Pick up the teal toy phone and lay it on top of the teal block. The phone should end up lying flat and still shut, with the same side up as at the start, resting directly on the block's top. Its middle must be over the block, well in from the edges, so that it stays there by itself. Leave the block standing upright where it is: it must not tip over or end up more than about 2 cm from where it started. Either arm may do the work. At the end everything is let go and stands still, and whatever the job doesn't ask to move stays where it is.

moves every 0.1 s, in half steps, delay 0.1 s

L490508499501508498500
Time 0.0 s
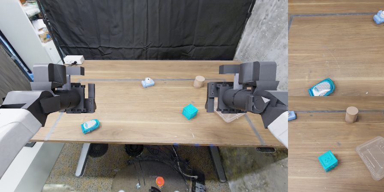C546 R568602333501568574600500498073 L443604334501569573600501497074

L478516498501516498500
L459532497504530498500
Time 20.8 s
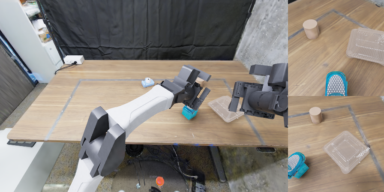C546 R590602329520568571596500473073 L555620355560559554567500425075

L502496501
L502496501
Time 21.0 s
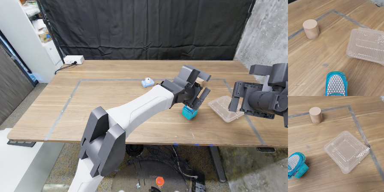C546 R590602329520568571596500473073 L555620355560559554567500425075

L502496501
L500496500
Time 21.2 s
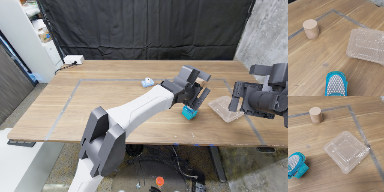C546 R590602329520568571596500473073 L555620355560559554566500425075

done
